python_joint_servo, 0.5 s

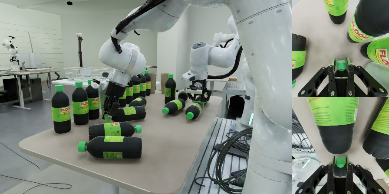R joints 32 -8 14 -147 -12 127 -35, 296 -165 27, -1 -26 -97, 100 -2 -1, 42. L joints 2 21 -20 -115 40 136 -97, 619 280 25, 23 29 -93, 78 -62 0, 45. Camera 98 962 315, 42 -88 -22, -90 -43 1
right.servo_j([0.557, -0.141, 0.250, -2.567, -0.202, 2.212, -0.605])
right.gripper.move(0.042)
left.servo_j([0.036, 0.364, -0.357, -2.004, 0.703, 2.367, -1.685])
left.gripper.move(0.045)

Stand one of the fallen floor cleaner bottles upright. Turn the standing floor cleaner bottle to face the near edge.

right.servo_j([0.558, -0.171, 0.248, -2.569, -0.197, 2.190, -0.615])
right.gripper.move(0.000)
left.servo_j([0.038, 0.340, -0.368, -1.999, 0.668, 2.339, -1.659])
left.gripper.move(0.000)
